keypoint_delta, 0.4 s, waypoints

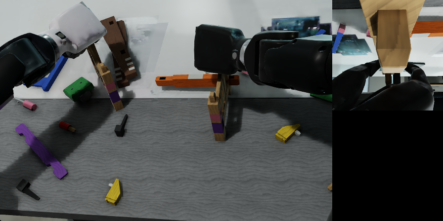R -15 628 608, 12 71 70, -98 0 18, 18, tips 3 92 172, 5 134 184, -7 91 119, -28 92 121, -46 95 119. L -285 623 700, -22 86 45, 80 -10 59, 19, tips 14 106 163, 16 150 169, 22 103 108, 41 105 108, 58 110 105. Camera 720, -15 77 62, 98 19 0

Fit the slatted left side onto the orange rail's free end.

R508501497474501504509499498t500499500i500499500 L516450482505502493532499520i500500500
